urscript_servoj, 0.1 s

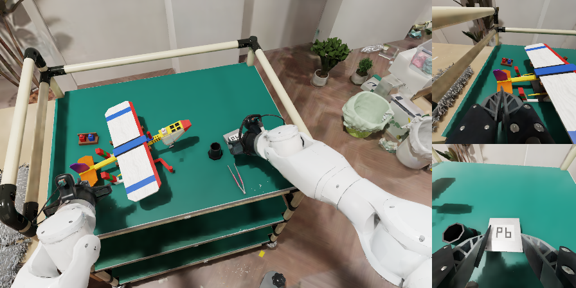R joints -29 -61 12 -46 75 25 1, 688 -193 29, 67 24 -70, 29 -96 -5, 61. L joints 67 -54 -60 -96 -67 34 48, 584 264 109, 80 14 -58, 18 -98 0, 0. Camera 183 14 767, 56 -15 -82, -24 -97 1
servoj([-0.4994, -1.0646, 0.2159, -0.7990, 1.3137, 0.4451, 0.0099]) # right
rq_move(74) # right
servoj([1.1763, -0.9451, -1.0454, -1.6817, -1.1705, 0.5898, 0.8363]) # left
rq_move(255) # left

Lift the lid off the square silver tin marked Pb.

servoj([-0.5224, -0.9323, 0.2431, -1.0132, 1.3519, 0.4722, -0.0738]) # right
rq_move(194) # right
